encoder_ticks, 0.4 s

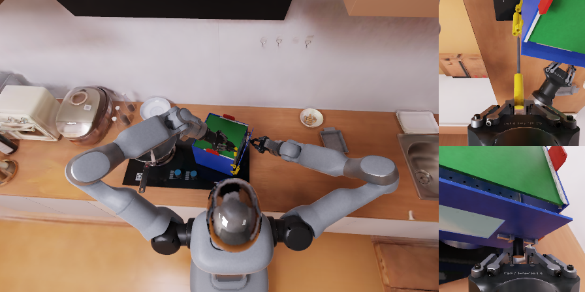R joints -121 -34 63 117 66 -13 1, 525 -147 131, 59 47 -65, 81 -40 43, 18. L joints 95 52 -63 -110 80 -7 -50, 362 -34 343, -10 -76 -65, 99 -12 -1, 15. Camera -138 24 1257, 49 1 -87, -2 -100 -2
666,1664,2767,3378,2797,1902,2058,18,3134,2641,1330,800,2956,1965,1478,15

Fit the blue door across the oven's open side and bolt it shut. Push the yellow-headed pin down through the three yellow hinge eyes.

650,1652,2772,3371,2800,1906,2070,0,3143,2640,1335,793,2962,1974,1488,0
